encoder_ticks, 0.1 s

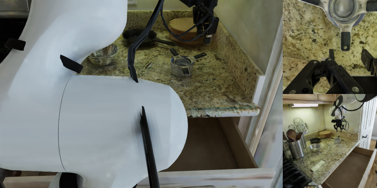R joints -8 41 -27 -80 17 120 41, 641 -356 130, 1 -5 -100, 98 19 0, 52. Camera -250 -54 522, 82 -8 -57, -9 -100 0
1954,2513,1740,1133,2242,3410,2517,52

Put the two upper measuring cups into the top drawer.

1933,2546,1762,1173,2268,3383,2494,52
